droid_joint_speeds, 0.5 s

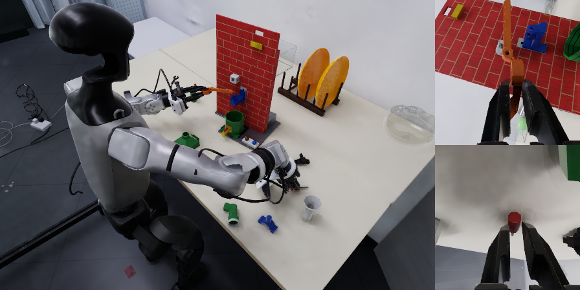R joints -63 -66 71 28 -49 -23 44, 363 -306 16, 43 -28 -86, 57 82 2, 12. L joints -10 36 -16 -11 45 -11 11, 334 90 143, 84 -50 21, 7 -28 -96, 11. Camera -118 -534 683, 44 54 -72, 77 -64 0

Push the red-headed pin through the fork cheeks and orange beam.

[-0.11, -0.15, -0.05, -0.13, 0.11, -0.13, 0.16, 1.00, 0.00, 0.00, 0.00, 0.00, 0.00, 0.00, 0.00, 1.00]
